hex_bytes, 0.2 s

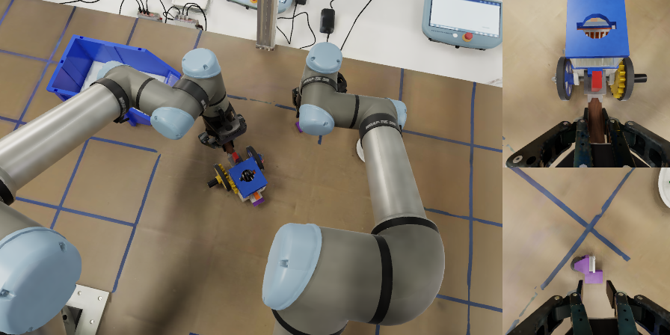R 160 912 447, 0 100 0, 43 0 -90, 40. L -68 880 352, 13 97 -21, -86 0 -51, 23. Camera 972, 0 95 31, 100 0 0

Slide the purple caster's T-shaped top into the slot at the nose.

7FE80883380080080061C800800800800800800FF2
